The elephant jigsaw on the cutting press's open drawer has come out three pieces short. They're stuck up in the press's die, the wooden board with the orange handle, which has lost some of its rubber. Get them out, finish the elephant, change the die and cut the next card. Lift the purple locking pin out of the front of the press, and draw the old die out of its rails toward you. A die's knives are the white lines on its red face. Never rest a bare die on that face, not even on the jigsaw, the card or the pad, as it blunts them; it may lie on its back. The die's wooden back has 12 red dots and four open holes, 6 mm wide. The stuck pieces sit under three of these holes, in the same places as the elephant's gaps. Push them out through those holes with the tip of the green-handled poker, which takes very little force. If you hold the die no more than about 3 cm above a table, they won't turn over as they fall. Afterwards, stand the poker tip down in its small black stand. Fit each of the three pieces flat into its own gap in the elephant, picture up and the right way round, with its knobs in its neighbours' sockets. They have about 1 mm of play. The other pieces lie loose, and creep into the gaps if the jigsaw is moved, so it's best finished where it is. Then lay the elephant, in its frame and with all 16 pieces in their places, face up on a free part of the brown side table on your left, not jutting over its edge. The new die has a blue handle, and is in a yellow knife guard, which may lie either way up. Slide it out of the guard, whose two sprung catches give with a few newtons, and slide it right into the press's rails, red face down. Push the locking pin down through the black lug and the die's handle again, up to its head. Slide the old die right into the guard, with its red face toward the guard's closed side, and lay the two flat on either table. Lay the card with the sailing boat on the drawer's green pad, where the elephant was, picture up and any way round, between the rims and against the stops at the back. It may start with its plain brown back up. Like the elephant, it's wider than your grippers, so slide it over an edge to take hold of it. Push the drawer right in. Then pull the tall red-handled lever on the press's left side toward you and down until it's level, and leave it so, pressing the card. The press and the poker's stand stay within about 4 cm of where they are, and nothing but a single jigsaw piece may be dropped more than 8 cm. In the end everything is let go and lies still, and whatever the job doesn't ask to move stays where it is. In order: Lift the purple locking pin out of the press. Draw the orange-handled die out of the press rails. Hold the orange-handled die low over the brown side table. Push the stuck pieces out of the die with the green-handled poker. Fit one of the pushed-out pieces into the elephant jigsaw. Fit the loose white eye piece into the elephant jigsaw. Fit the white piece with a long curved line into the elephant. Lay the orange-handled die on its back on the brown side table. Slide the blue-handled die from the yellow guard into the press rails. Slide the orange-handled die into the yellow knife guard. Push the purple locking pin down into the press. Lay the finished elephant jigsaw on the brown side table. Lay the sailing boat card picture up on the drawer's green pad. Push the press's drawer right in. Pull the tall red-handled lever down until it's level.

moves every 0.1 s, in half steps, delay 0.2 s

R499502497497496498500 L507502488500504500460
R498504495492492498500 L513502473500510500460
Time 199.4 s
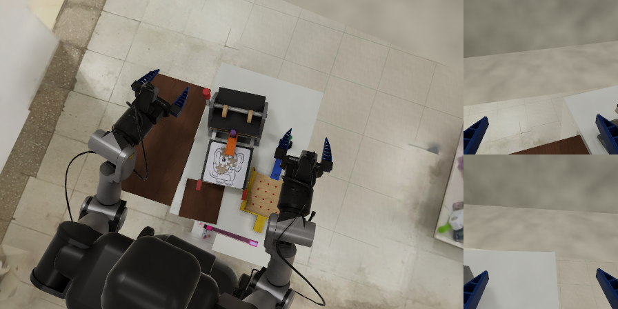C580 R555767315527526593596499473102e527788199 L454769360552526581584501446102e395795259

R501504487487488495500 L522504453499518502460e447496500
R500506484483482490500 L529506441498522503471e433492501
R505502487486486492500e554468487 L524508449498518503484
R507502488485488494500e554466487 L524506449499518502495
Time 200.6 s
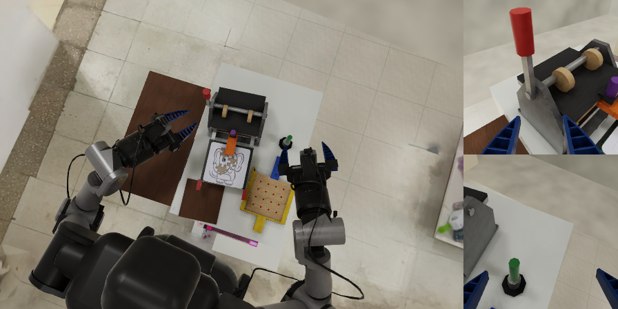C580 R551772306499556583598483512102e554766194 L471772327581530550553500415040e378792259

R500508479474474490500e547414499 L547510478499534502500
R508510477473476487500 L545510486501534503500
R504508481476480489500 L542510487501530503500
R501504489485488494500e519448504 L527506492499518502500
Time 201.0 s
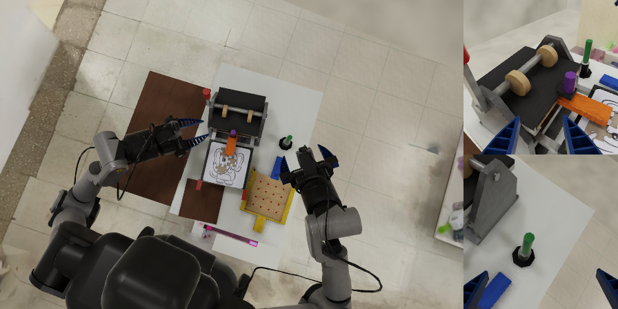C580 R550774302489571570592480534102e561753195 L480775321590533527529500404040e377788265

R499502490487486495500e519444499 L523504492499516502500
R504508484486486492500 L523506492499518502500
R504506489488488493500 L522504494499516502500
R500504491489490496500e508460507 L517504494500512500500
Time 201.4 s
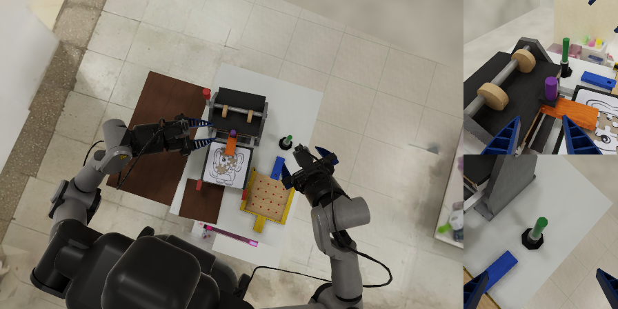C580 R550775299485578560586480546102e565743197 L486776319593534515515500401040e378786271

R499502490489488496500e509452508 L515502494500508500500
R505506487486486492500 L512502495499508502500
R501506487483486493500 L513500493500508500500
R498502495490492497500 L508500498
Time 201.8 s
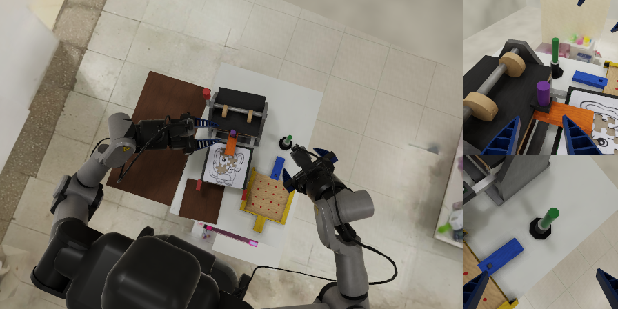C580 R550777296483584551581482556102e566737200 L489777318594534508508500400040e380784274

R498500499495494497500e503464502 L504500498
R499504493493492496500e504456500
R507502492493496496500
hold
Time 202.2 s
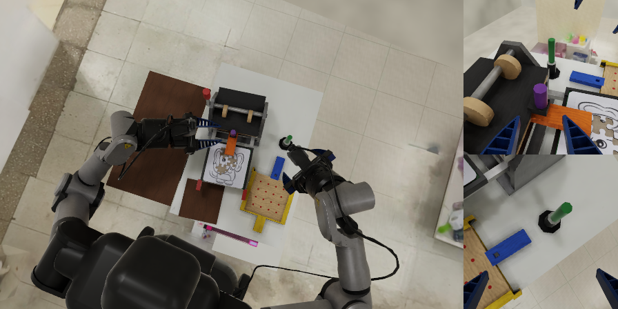C580 R549777295482588544576484563102e566733202 L489777318594534507507500400040e381784275

hold
hold
hold
hold
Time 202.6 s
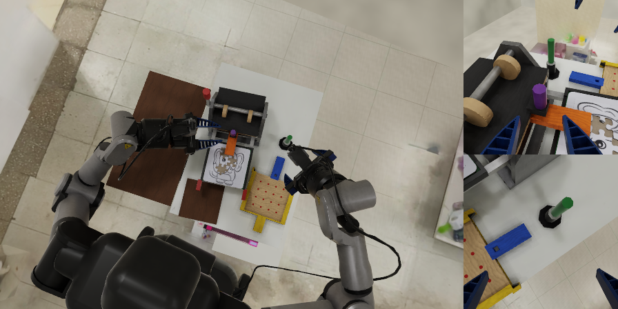C580 R549777294482588543576484563102e566730204 L490777318594534506507500400040e382784275

R496500500499496497500 L511502501
R491500500496492495500 L520504502
R481498496489482491500 L532508504
R474498497485476487500e491466541 L540510507
R469494498486472485500e487450543 L538510506
R472494496482472483500 L532510504
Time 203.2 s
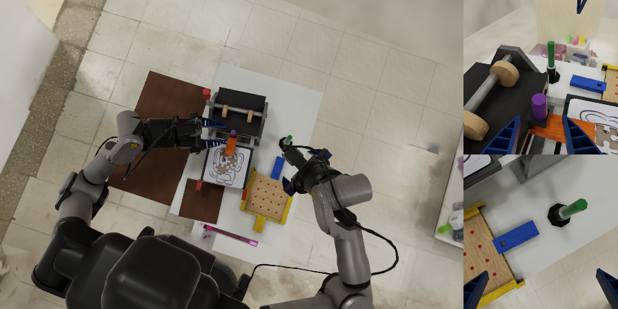C580 R545778293483592534567486573102e564727209 L496778319594534506507500400040e385784276

R472494496482472483500 L520508502
R470494497482470483500 L511506501
R472494496482472483500 L503504502500500500460
R472494496482472483500 L501502503500500500460
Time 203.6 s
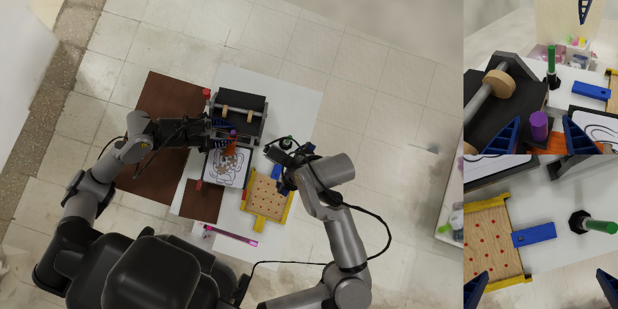C580 R539777292488598518547490588102e560717218 L500780319594534506506500400040e389784277

R474494497482472483500 L499500502499500502476
R477494496484474484500 L499502502499500502485
R483494497489482487500 L499492502500500500485
R489496499493488492500 L499484502500500500485
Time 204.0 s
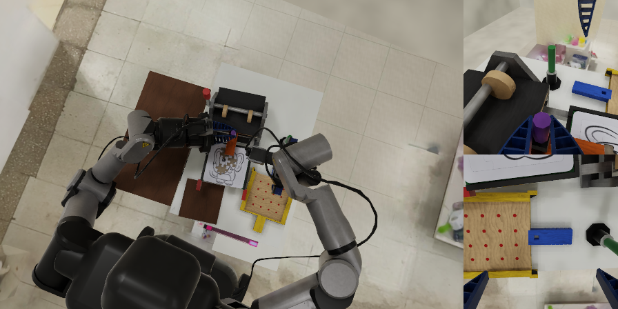C580 R532776290496600503527498596102e553706226 L501780319594534506506500400015e390784278

R496498500498474496500 L496468502
R501498503499458497500 L494456503502500501490
R502500501500440500500e496486495 L473462508506500510490
R500500500500428500500e499486493 L454472513508498518490
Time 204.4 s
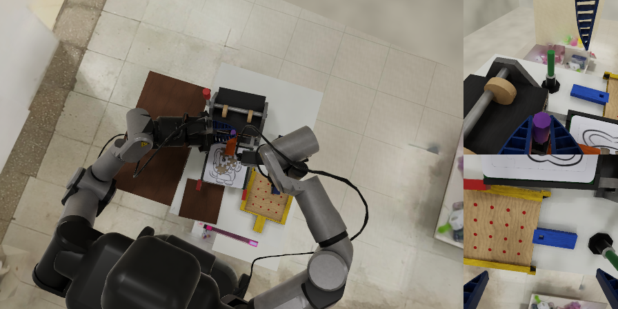C580 R531776290500600500506500600102e549702229 L500774319594535505506499400015e389781280

R504498498501432498500 L439486518510498524490
R502500501503438499500 L430496518510498527490
R500500500502454501500 L441498515508498523490e449448529
R500502500500464500500e496486495 L444498514508500523490e442438529
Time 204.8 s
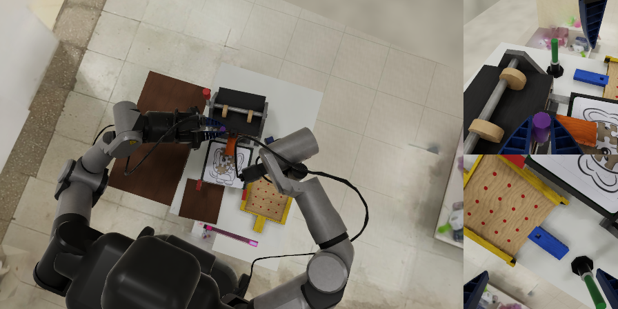C580 R531776290500600500455500589102e549700228 L489772321587549508506506400015e384774286

R500500500500464500500e493482496 L432504514509500528490
R504498500501472498500 L439502514508498523490
R502500501500488500500 L441500515509498521490
R500500500 L431502516509498526490e446426513
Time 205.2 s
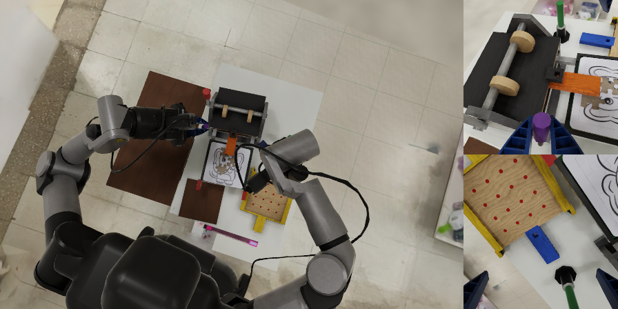C580 R531776290500600500434500575102e549699228 L477772323577563511504512401015e374762291

Re494484499 L440500517508498523490e446420511
Re492482498 L438504516509498526490
R504500500 L432504514509500528490
L449500513507500520490
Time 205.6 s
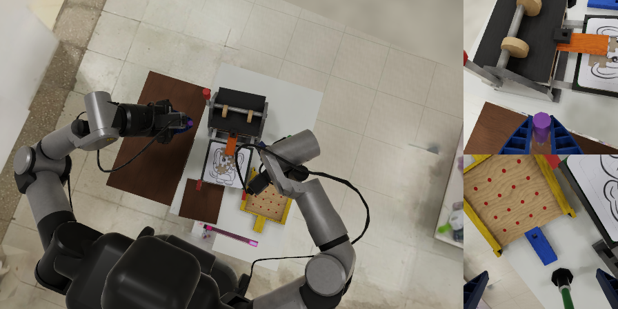C580 R531776290500600500433500574102e548698228 L464773326565575515503518402015e366751293

R488502505500494500460 L466500508505498512490e470446497
R479502509500488500460 L468502507505498512490e466438495
R455502518500478500461 L475502507519522515490
R437504526502472501480 L492500502532546513490
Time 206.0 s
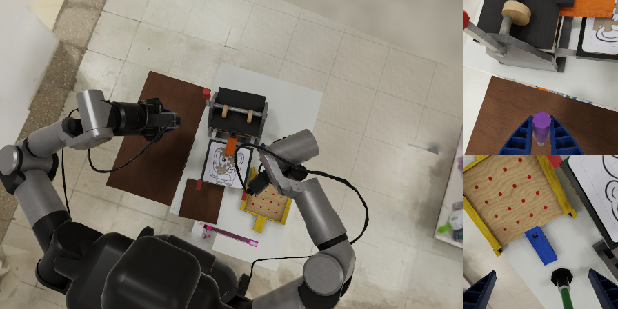C580 R529776291500600499430501571069e547697229 L455773328555581519500522403015e362743293

R458502518502482501492 L498500503518526505490
R461502517500482500500 L496500502525536509490e485468494
R445504524500472500500 L496500502544566516490e483462493
R450502520502476501500 L495500504534548513490
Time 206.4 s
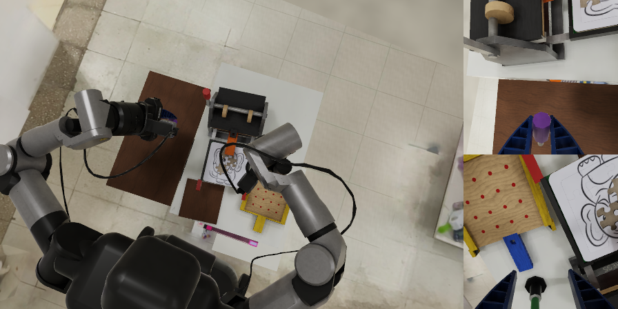C580 R520777295500600499419500559049e543698234 L455773328555581518469540414015e360738292

R452502519502478501500 L496502502534548513490
R441504524500472500500e460498530 L496500502548568516490
R450504520500478500500e465496526 L496500502533548512490
R454502520501478498500 L496500502536552513490
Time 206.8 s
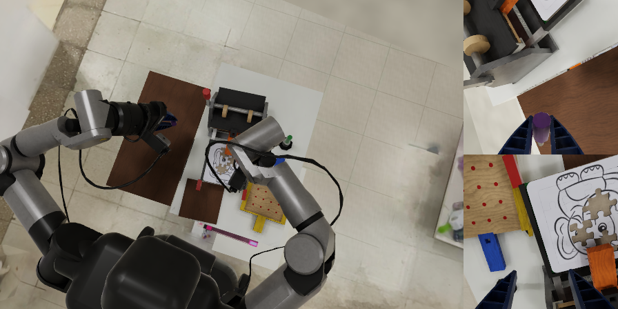C580 R508778299499600499409500541049e537698239 L454773328555581519431557455015e358735292

R444504526503472499500 L498500503552576518490e495486497
R458502518502482501500 L498500503531546511490e493482496
R477502512500490500500 L495500504521530507490
R478502511500490500500 L496498502531544511490
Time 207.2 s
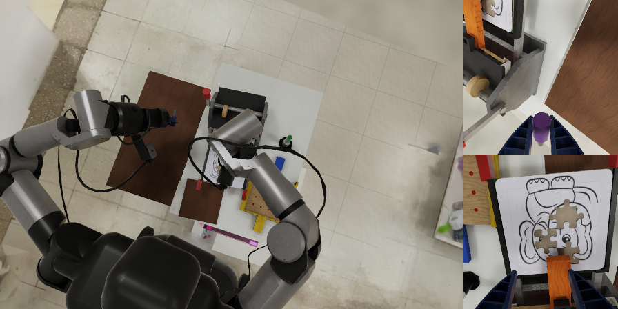C580 R498779303500600500404500527049e530699245 L454773328555582518417555502015e357733291

R483502506500494500500 L490510506520526514490
R495500502 L483522509507504513490
L473540515505498519490
L463554520509498526490
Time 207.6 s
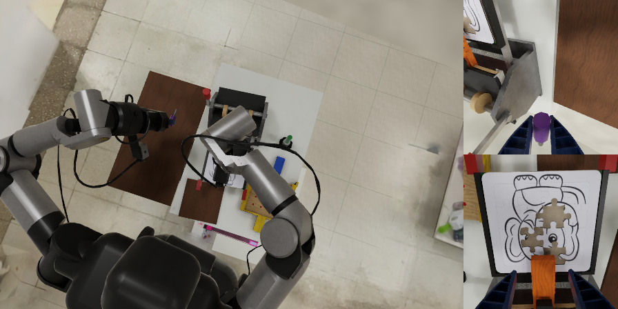C580 R496779304500600500403500523049e527699246 L453775329551584520415546526015e358733292

L474540513505500519490
L474540513505500519490e506488506
Re498490496 L466550520509498526490e509488508
Re496488495 L464546519508498523490
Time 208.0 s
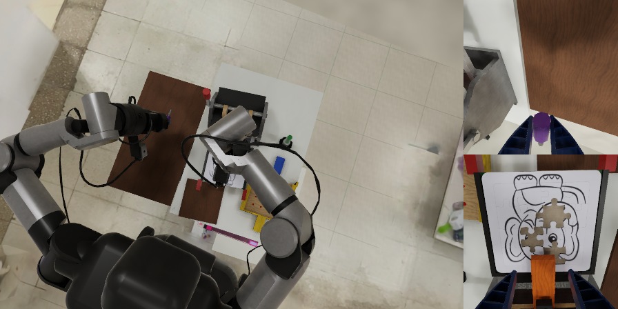C580 R496779304500600500403500523049e527699246 L447785332538589524409531528015e360733293

L468546516506500522490
L464554519509500526490
L472546514506500522490
L478540511503498515490e512490507
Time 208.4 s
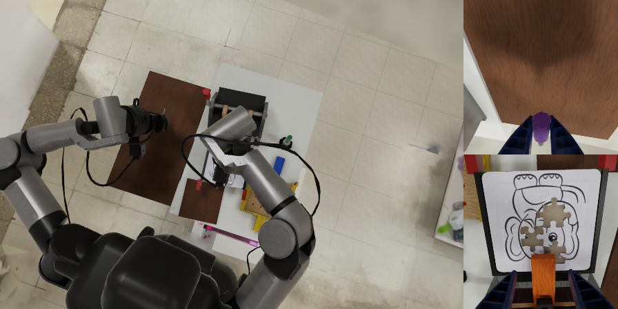C580 R496779304500600500403500523049e527698246 L439795336521593530405512528015e362733294

L482536511505498512490e510484506
L480530511505500512490
L487520507502500508490
L494518503
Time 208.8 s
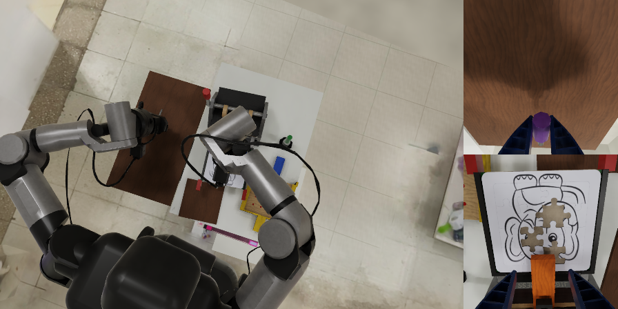C580 R496779304500600500403500523049e527698246 L435803337512594532404502528015e364733296

L498518503
L496518502e503488502
L495518502e503484502
L493510505
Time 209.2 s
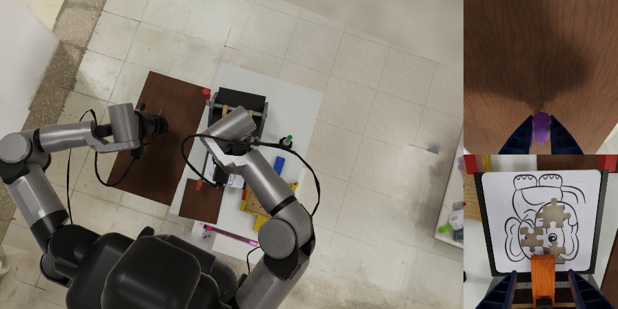C580 R496779304500600500403500523049e527698246 L435807337511594532404501529015e365734296

L495512504
L498512503
L497510501
L497504501
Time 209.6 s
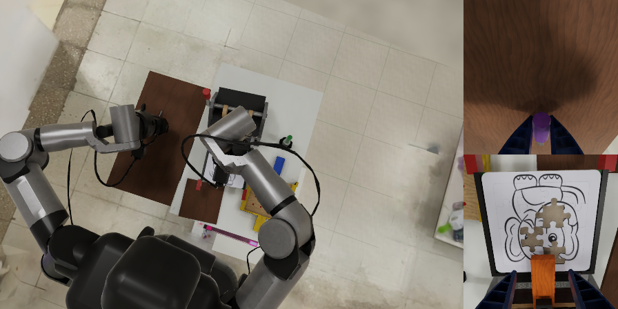C580 R496779304500600500403500523049e527698246 L435809338510594533404501529015e366732296

L497502501e502490501
L497502501e502490501
L495498504
L496498502
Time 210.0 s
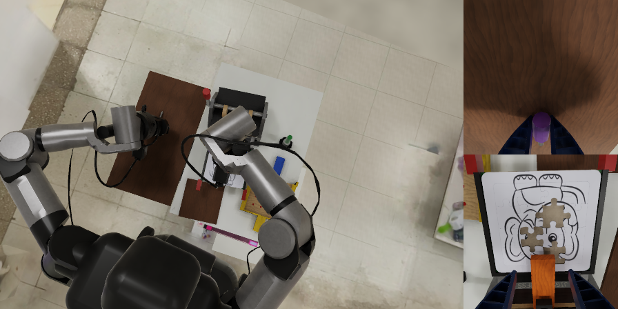C580 R496779304500600500403500523049e527698246 L435810338510594532404501529015e366732297

L496500502
L496500502
L496500502
L496498502
L496498502
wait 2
R503508511 L499500502502500501525
R505516524 L499500502502500501525
R509532537 L500500500500500500519
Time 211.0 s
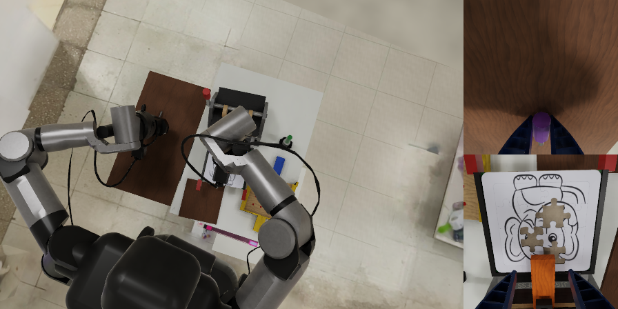C580 R496779305500600500402500522049e526699247 L435810338510594533404500528020e366732296

R513542546500500500500
R510542535 L498486495
R507538525 L499474490498500499500
R505526512 L500452484493500492500
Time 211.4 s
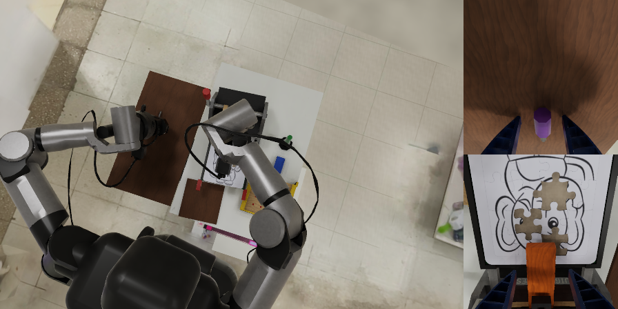C580 R497786312500600500402500521049e522704251 L434809337510594532404500528039e365730296

R504514505 L500438475489500487500e471452482
R503506502 L501454487494498490500e480462486
R503504502500500500460 L500456484489500487500
R503502502500500500460 L501446470480500479500
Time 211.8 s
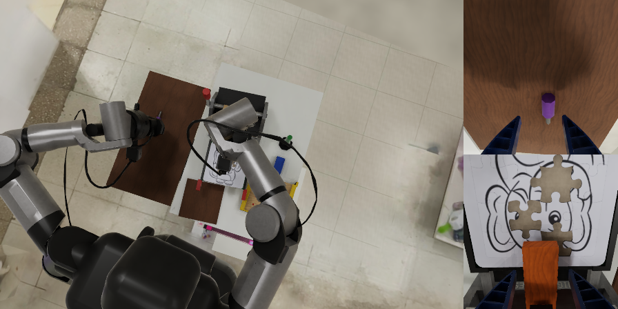C580 R497790314500600500402500521049e521707252 L434799334516595527404508528039e361724293

R503500502500500500467 L500454488488498484500
R502500501502502501472 L500458484488498484500
R502500501502502501472 L501446470481500478500
R502500501500500500472 L497456485487498486500
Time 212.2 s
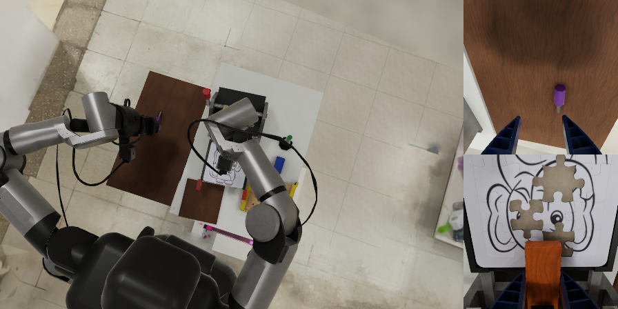C580 R497790314500600500402500521029e521708252 L435790327528595515407524526039e356719289

R500500496 L497458485486498485500
R499500493 L503446470481500478500
R499500493 L499458486488496484500
R497498477 L498460483486498485500
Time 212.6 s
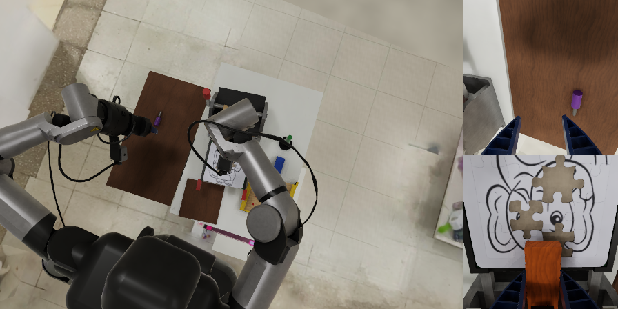C580 R497790313500600500402500521029e522707252 L435779322542591503411540522039e352715284

R494498462 L500448475480500479500
R492498449 L498456483486498485500
R489498446 L497474489492498491500
R489498443 L498488495481478496500
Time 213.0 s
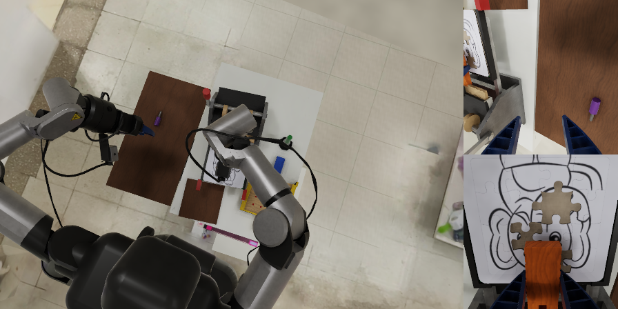C580 R496790306499600500402500522029e526704249 L436770317553585493417553517039e349712281

R489498443 L497498501470454504500
R490498444 L499500502459436507500
R490498444 L499500502451424509500
R490498444e531500478 L499500502448420510500
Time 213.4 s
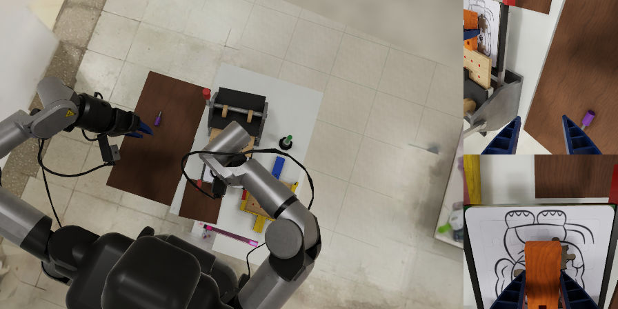C580 R493790294499600500402500521029e532700244 L436768317555583491417552477039e348711279

R490498444e532506479 L500500500448420507500
R487496442 L500500500448420507500
R489494443 L500502500447418509500
R492472457500506500490 L500500500448420510500
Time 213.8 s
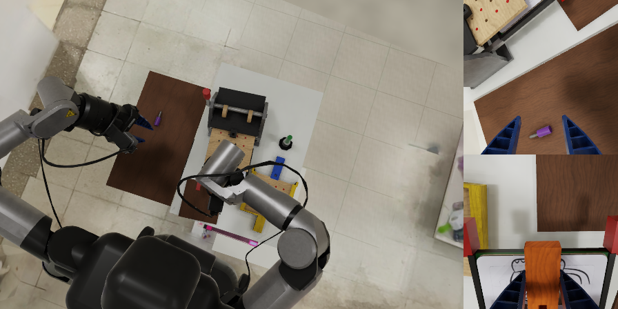C580 R491790282500600499402500522029e536698239 L435768317555583491450524417039e348711280

R495450465500510500490 L500500500448420510500
R497434480500512500490e515488478 L502500501454428508500
R501428489499514502490e512492484 L501502503458436506500
R498442496500512504490 L499502502468450505500
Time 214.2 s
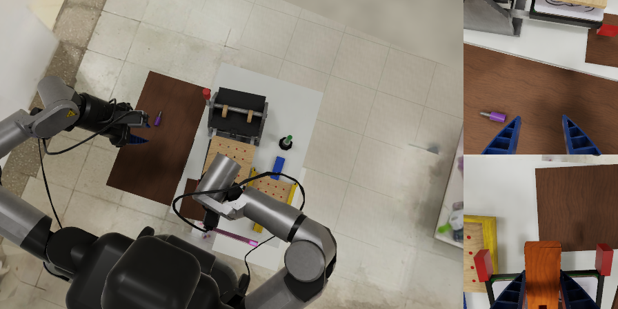C580 R490782273501600498404501527029e539694235 L435768317554584492508485401039e349711280

R501454503502510501490 L500500500462442506500
R502460501500508500490 L501500498449424508500e500510504
R501474503500532500490 L501500498458436506500e500510504
R502490505501556498490 L500504500468450505500
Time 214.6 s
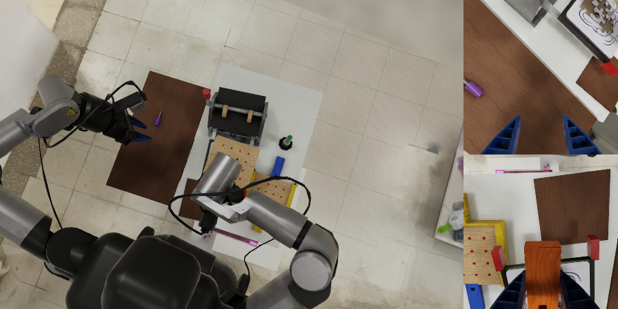C580 R489772272499600496406500534029e539692233 L435768317554584492554458427039e349711280

R502498504499576497490 L507502495479474500500
R501498503499594497490e494502506 L518500489490496494500
R502498505500598496490e498506508 L534498480486500488500
R498498503499596497490 L548498472482500483500
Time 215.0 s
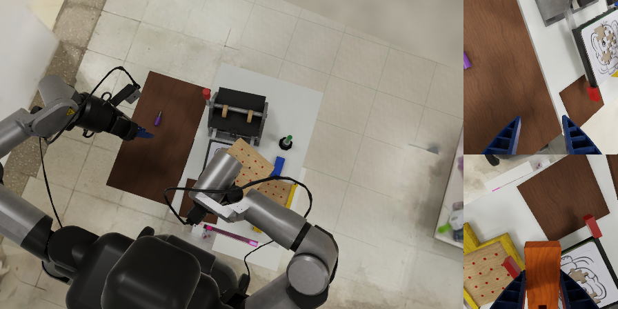C580 R490771272499600496440502580029e538689232 L437768316556582490567447448039e349712281

R501498503499580497490 L556498465478500478500
R502498504499562497490 L560498463477500476500
R502498504501534498490e504510505 L533502478486500488500
R501498510503514502490e511516504 L534500476486500488500
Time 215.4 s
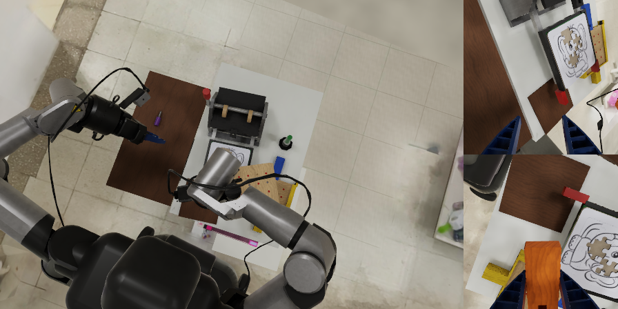C580 R489771272498600496497504600029e537689233 L449766309569569479557430457039e350715284

R499498511503510506490 L553496468480500479500
R502498508502506504490 L534500476486502485500
R504496518502514508490 L534500476486500485500
R503494531506526515490 L554494469480500479500
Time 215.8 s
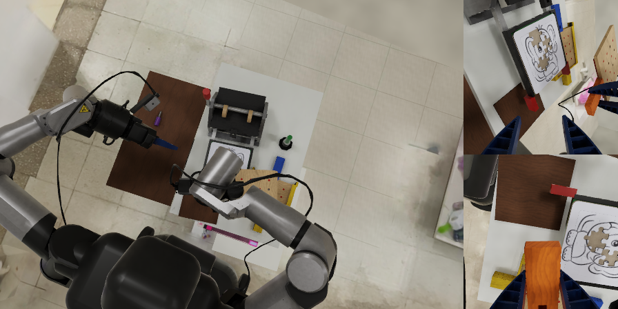C580 R489771273497600498504502600029e539691233 L456766304575559472550421465039e352719286

R503494523504520509490 L535500474486502488500
R505496519504518509490 L533498478488500489500
R504496525504522514490 L542494475484500484500
R507496525505522512490e520518493 L538498473484502484500e510546510
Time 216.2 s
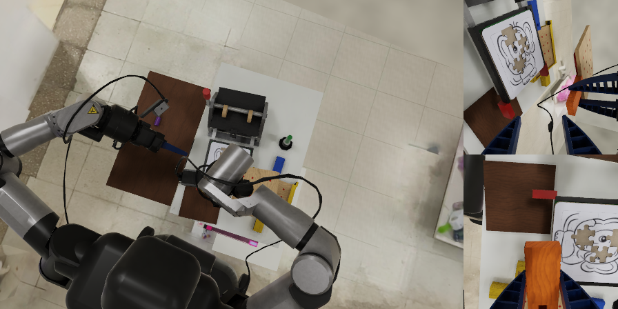C580 R489770278489599502518500598029e541692231 L465764300582547467540412474039e354725288

R504496521504520509490e517518494 L531500481489500487500e508542507
R502496517502516508490 L525500484490500490500
R505496516502512508490 L521498484492500491500
R504496514503510506490 L518498489492500493500
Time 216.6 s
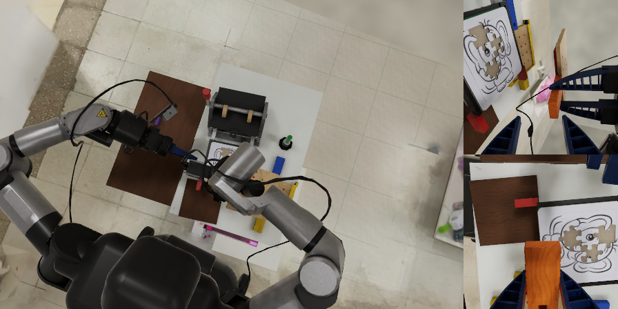C580 R490769282482598506531500595029e544694230 L472764295586535462531407482039e356731290

R502496513502510505490 L515498490494500494500
R501496510502508504490 L513498493496500495500
R502498508502508504490 L511500493496500495500
R504498509502508504490 L511500493496500495500
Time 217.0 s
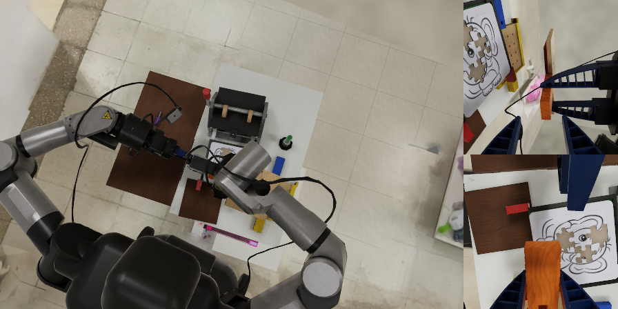C580 R490769284478597509537500593029e545695229 L475763293587530461527405486039e357735291

R504498509502508504490 L512500491494500494500
R503498506501506503490 L508498493
R502500504 L504500498
R503500502
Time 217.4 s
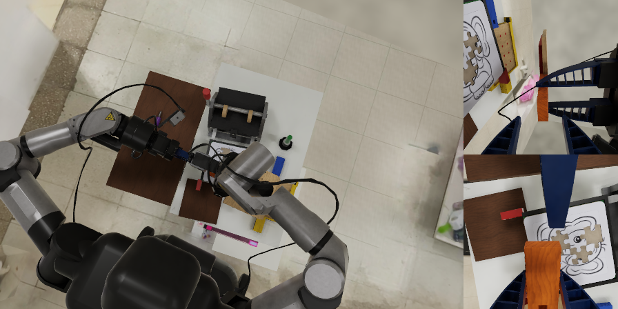C580 R490769285477597511541500591029e546695228 L477763292588526460524403489039e358737291

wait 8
L509502496
L518504492
L527506485
L527508485
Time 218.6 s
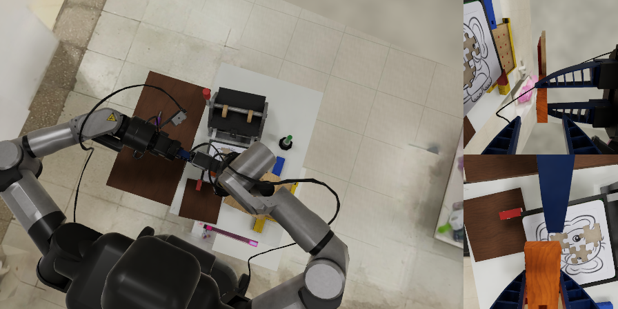C580 R490769285476597511541500591029e546695228 L479763292588526461524403490039e359738292

L522506485
L515504490
L512502491
L511504493
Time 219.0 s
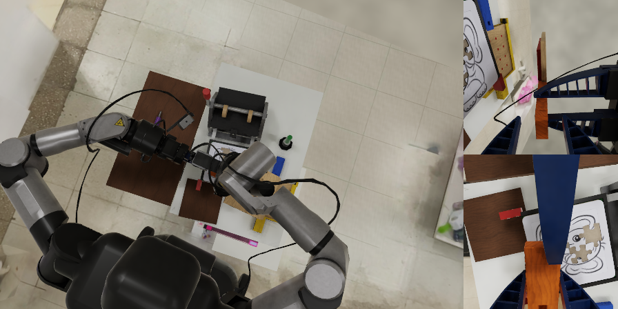C580 R490769285476597511541500591029e546695228 L484765289588526461523403490039e362739293

L512504491
L514504492
L508502493
L507502495
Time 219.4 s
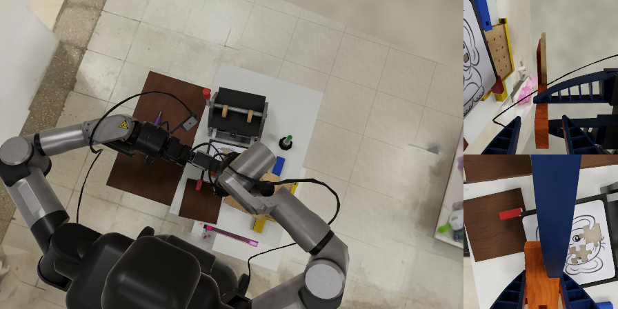C580 R490769285476597511541500591029e546695228 L486766288588526461523403490039e363740294

L508502493
L506500494500502500460
L502500497500502500460
L501500498500500500476
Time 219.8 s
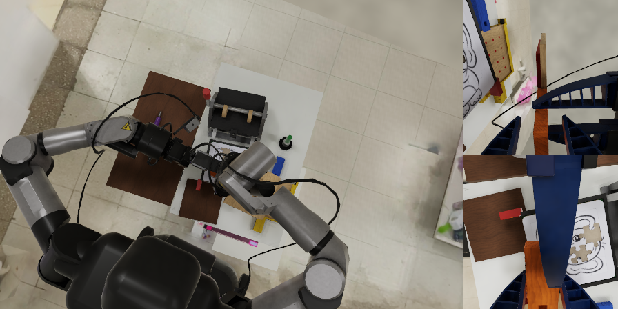C580 R490769285476597511541500591029e546695228 L488766288588526460523403490024e364741295

L501500498500500500489
L498500499500500500488
L498500499500500500488
hold
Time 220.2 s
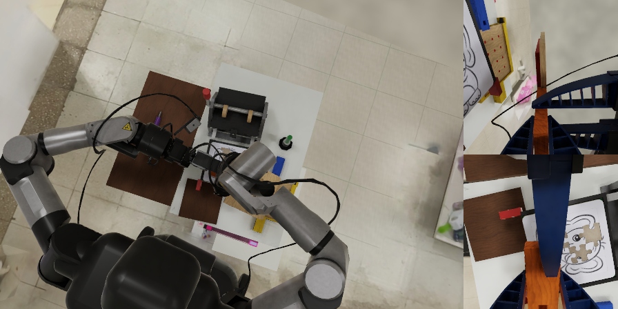C580 R490769285477597511541500591029e546695228 L488766288588525460523403490012e364741295

hold
hold
hold
R499500502500500500514
R499500502500500500512
R500500500500500500510
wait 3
